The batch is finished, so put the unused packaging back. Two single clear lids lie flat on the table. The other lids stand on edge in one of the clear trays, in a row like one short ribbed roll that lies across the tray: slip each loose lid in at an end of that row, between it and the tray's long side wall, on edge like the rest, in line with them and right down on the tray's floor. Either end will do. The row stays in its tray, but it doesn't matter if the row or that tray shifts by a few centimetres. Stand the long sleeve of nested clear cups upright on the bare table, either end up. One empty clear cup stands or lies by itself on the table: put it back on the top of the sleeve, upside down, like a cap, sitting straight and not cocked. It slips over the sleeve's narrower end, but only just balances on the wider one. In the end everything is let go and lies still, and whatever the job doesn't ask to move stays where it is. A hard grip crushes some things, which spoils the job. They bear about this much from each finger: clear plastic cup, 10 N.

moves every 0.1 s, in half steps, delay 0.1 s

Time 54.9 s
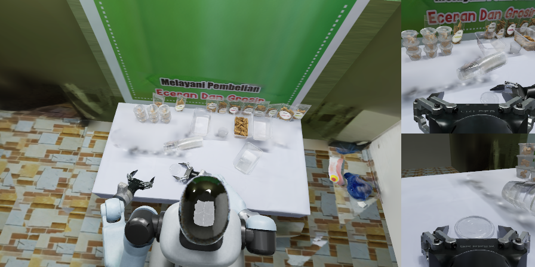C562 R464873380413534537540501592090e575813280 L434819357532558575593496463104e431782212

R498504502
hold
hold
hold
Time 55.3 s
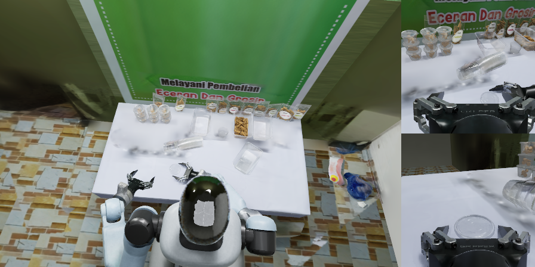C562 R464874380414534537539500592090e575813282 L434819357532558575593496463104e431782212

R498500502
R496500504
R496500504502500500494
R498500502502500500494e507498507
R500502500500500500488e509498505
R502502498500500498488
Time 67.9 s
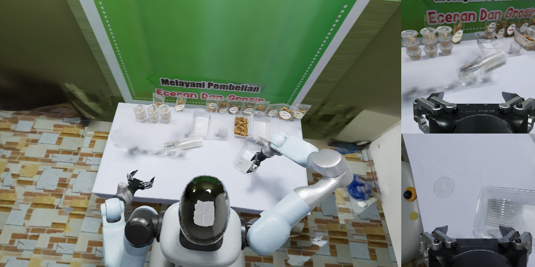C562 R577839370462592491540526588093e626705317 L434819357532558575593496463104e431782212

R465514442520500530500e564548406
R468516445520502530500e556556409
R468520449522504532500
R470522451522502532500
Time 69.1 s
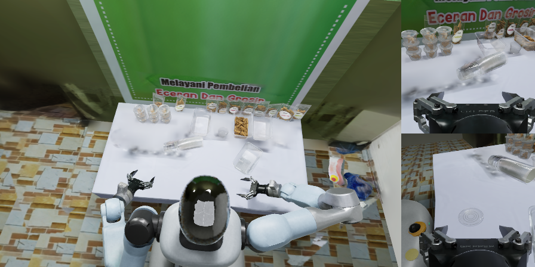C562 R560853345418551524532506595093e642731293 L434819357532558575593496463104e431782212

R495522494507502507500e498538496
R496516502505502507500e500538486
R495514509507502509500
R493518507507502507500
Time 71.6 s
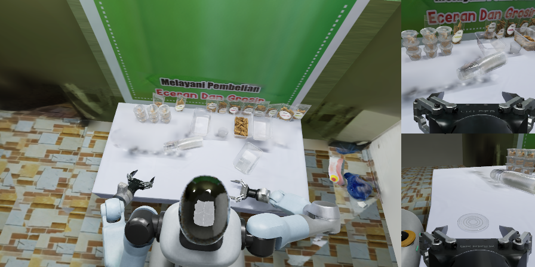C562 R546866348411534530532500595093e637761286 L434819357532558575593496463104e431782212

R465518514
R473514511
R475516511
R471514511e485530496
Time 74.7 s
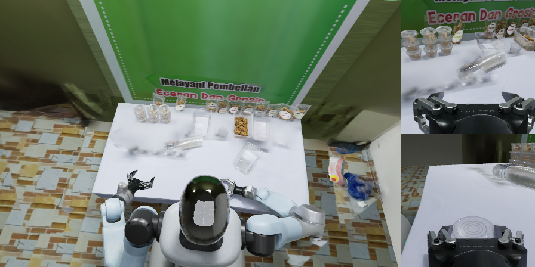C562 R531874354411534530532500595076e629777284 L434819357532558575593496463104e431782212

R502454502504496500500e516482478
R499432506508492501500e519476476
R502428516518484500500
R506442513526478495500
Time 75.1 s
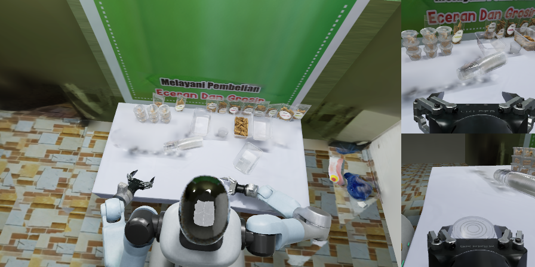C562 R532866354410535527527496596076e632773282 L434819357532558575593496463104e431782212

R511450523533480492500
R511456523535480490500
R510462521535484488500
R511460525535486488500e506492483
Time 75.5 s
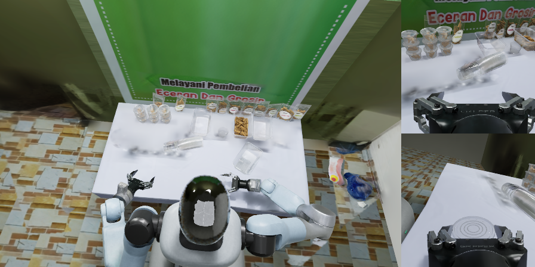C562 R535859357410537521512473596076e634769282 L434819357532558575593496463104e431782212

R510462521533484488500e506496483
R510462521531482488500
R512466521531482486500
R513464527533482486500
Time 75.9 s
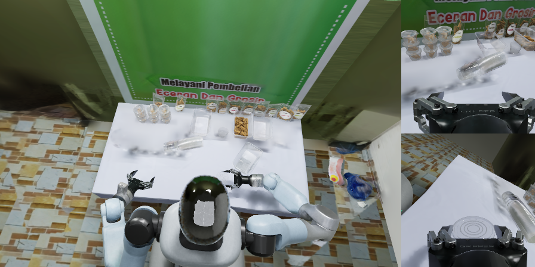C562 R538854360412542519496452588076e635767281 L434819357532558575593496463104e431782212

R513464525533482486500
R515464524530482484500
R515464524530480482500
R513464527530480482500
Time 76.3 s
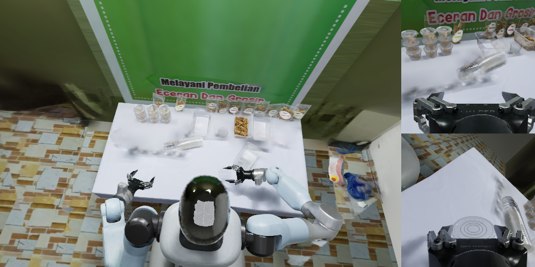C562 R542850365415550518478436574076e637764281 L434819357532558575593496463104e431782212

R513466527528480483500
R515468524526478483500
R515468526526476483500
R517470526526478481500
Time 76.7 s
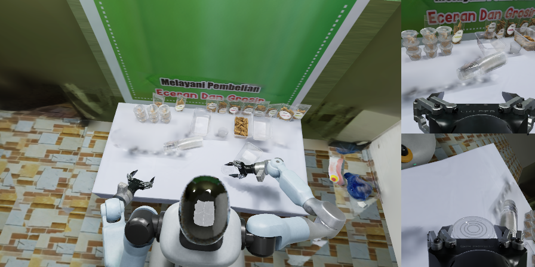C562 R546845370420558516458428556076e638761283 L434819357532558575593496463104e431782212

R517472526526478479500
R517472524524476479500
R517472528522474479500e513424557
R521476526520472480500e510410565
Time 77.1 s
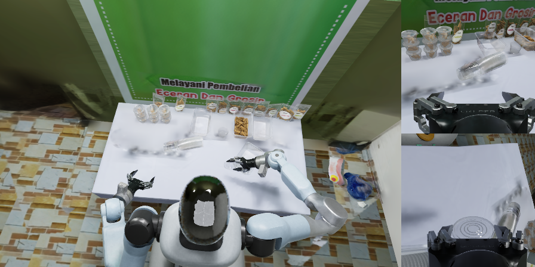C562 R550841376428567515440428535076e638756288 L434819357532558575593496463104e431782212

R525480525520472478500
R527482527518472478500
R521482526516468480500e484406572
R523484528516468480500
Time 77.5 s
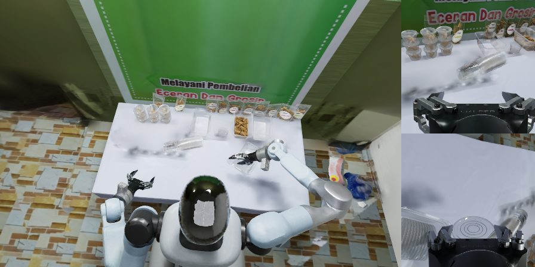C562 R555838381436576511425435511076e638739301 L434819357532558575593496463104e431782212

R529488529514468480500
R527490527510468481500e462420569
R531494529510466481500
R531496529510466485500
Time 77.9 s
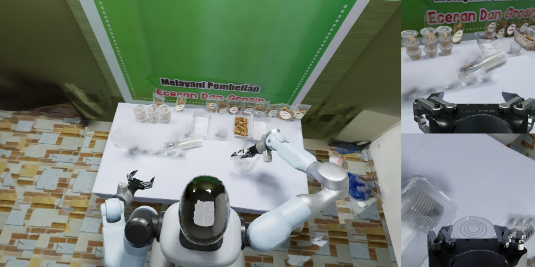C562 R560836387445583505417446486076e632723315 L434819357532558575593496463104e431782212

R529502527507466487500
R527502527505464487500e449466560
R525506527505464489500e441470563
R527510527505464491500
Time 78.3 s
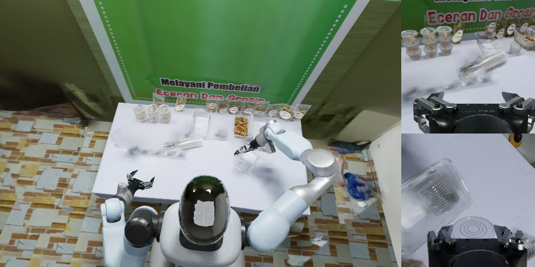C562 R564836393452588496420454461076e623717326 L434819357532558575593496463104e431782212

R520508514501480494500
R514510513500484496500
R511514507498478498500e448492542
R511514511500478498500e443490545
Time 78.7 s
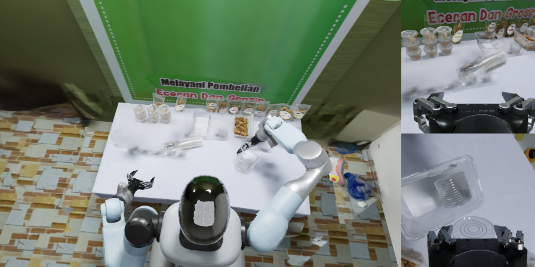C562 R568838396456589490427458446076e615715333 L434819357532558575593496463104e431782212

R515508506500486496500
R515506506500490498500
R507508505500488500500
R506512503498486500500
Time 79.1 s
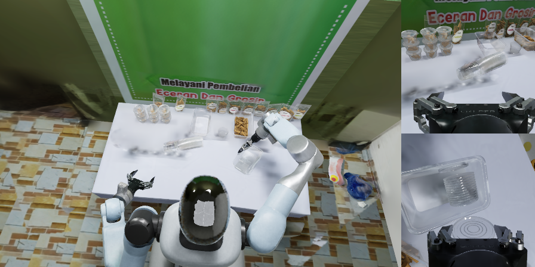C562 R570839398458590485434459437076e607715340 L434819357532558575593496463104e431782212

R506510503498484500500e465510524
R507510505500484498500e465510524
R506508503500492498500
R504504498
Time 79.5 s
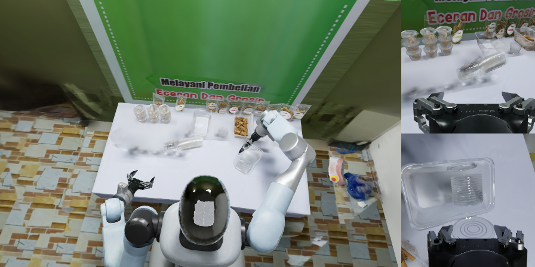C562 R570841400460590481441459430076e602717343 L434819357532558575593496463104e431782212

R501502494
R499502494
R499502494
R502500496
R502500496
hold
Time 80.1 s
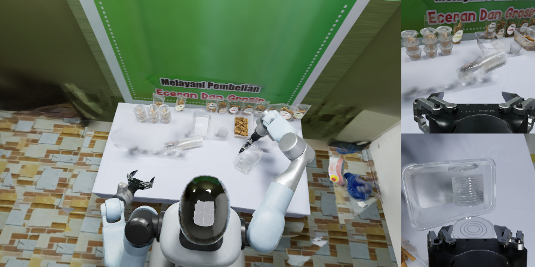C562 R571841400460590481441459430076e602717344 L434819357532558575593496463104e431782212

hold
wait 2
R496512498
R494522497
R489540491
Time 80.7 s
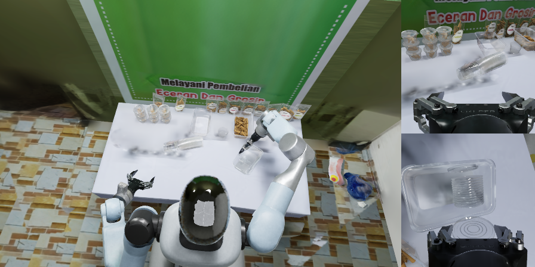C562 R571842399460590481441459431076e602718344 L434819357532558575593496463104e431782212

R483550490500498500500
R482554484
R486554483498496500500
R490548485
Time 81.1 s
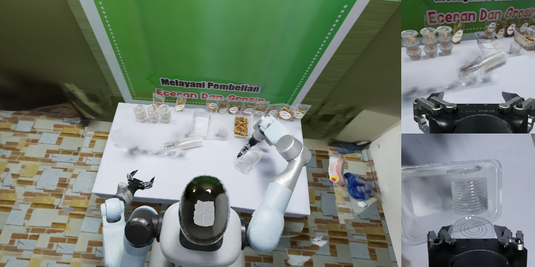C562 R569852396461590480441458431076e601724345 L434819357532558575593496463104e431782212

R490540487
R493532491
R492518497
R492514497
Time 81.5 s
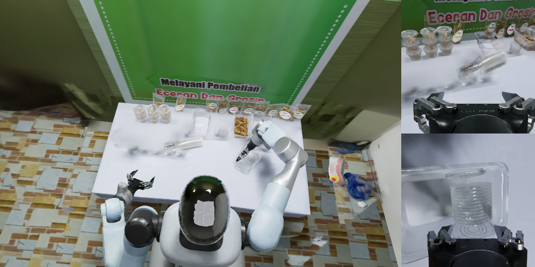C562 R568860393461589478442458430076e600729345 L434819357532558575593496463104e431782212

R492514499
R492516497
R492514497
R492512499
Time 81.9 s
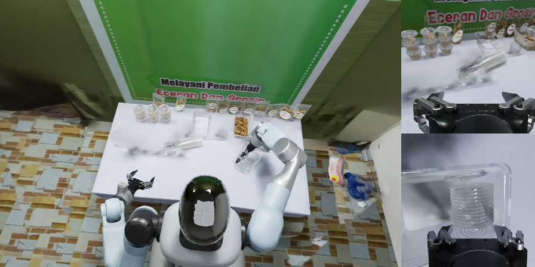C562 R568863392461590478442458430076e600731345 L434819357532558575593496463104e431782212

R492512501
R492512499
R492510501
R492504503
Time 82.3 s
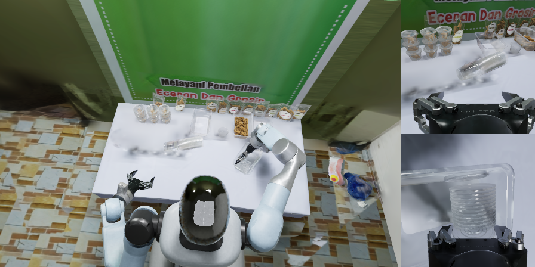C562 R568865391461590479442458430076e600732346 L434819357532558575593496463104e431782212

R492502503
R494500505
R494500505
R492498503
R492500503
R494500503
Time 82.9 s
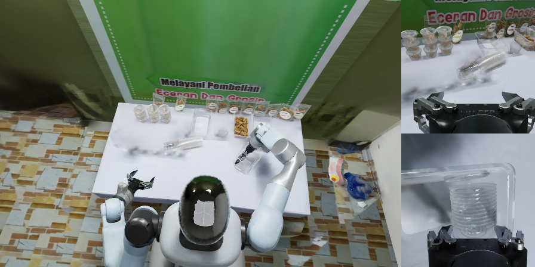C562 R568866391461590479442458430076e600733346 L434819357532558575593496463104e431782212

hold
hold
hold
R500498500500500500517
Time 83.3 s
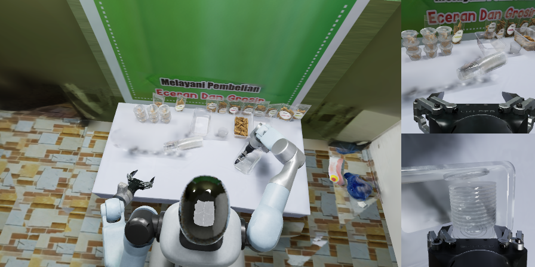C562 R567866391461589479442458430076e599733346 L434819357532558575593496463104e431782212

R502496502500500500517
R502494502500500500513
R504492502
R508484503
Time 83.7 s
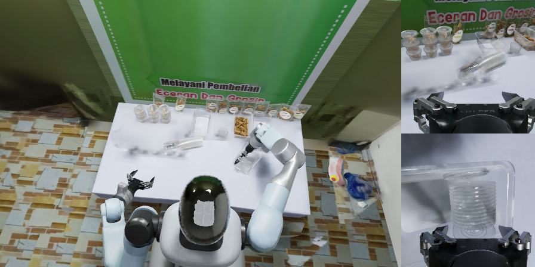C562 R567865392461589479442458430092e600732346 L434819357532558575593496463104e431782212

R512478503
R523462507
R529448509
R534430514
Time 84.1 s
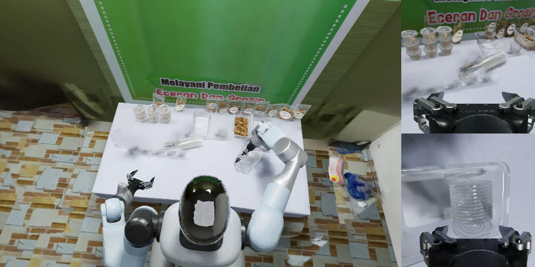C562 R569860393460589479443458430092e601728345 L434819357532558575593496463104e431782212

R536420514
R536416516
R536416514
R523450507
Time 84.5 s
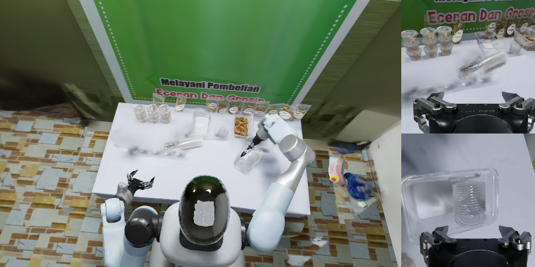C562 R574844396460589479443458430092e603720343 L434819357532558575593496463104e431782212

R512484503
R505502493
R506502495
R506502495
R506502495e509502495
R504502498
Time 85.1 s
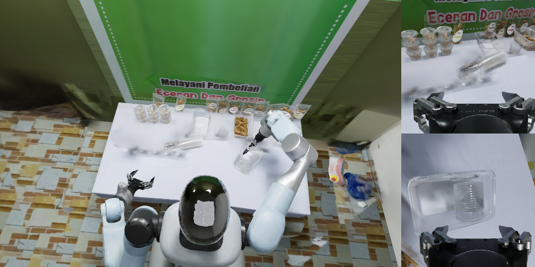C562 R577839397461590479442458430092e604716342 L434819357532558575593496463104e431782212

hold
hold
hold
hold
R500474500 L505502509496494496494
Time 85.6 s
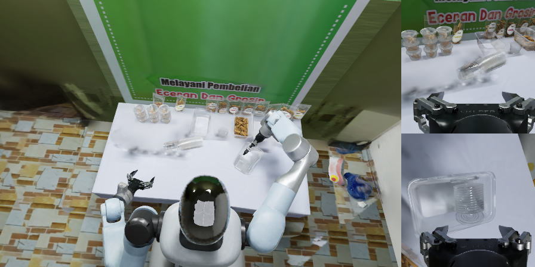C562 R577840397461589479442458430092e605716342 L434819357532558575593496463104e430782212

R502448500 L508504517491488493494
R496430498495512511500 L520500530486482487500e397462516
R493430493490524519500 L522500538484476484500e314408527
R490452487488528521500 L529516529476476485500e301404557
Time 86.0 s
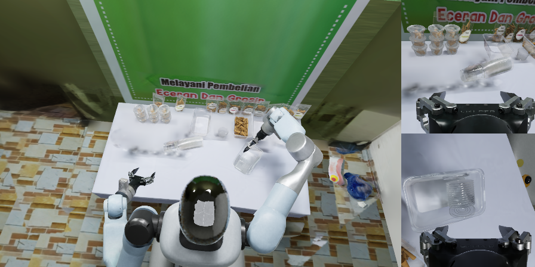C562 R575829396455587479441453435092e607712339 L434818362527559576596488475098e422781216

R483464488486526522500 L533522528472476483500e341442587
R478476482486526522500 L530520533472476485500e387486602
R480484482486528522500 L528512537478476486500
R480488480485528524500e520506484 L529504541482476486500
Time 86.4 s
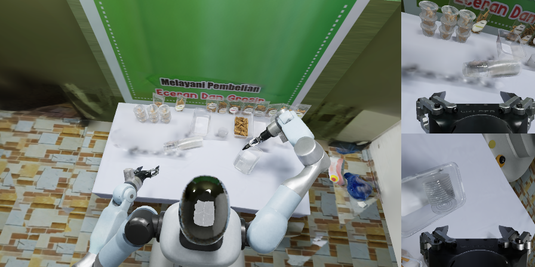C562 R572822393438576482438438452092e614712334 L438822368521570569597474497098e394772231

R475490479485526524500e515504486 L529500543482476484500e471544600
R479494478484526520500 L523500546482476484500e466530609
R477494478484526522500 L519504544482476486500
R472496483486526522500 L521506544482476486500
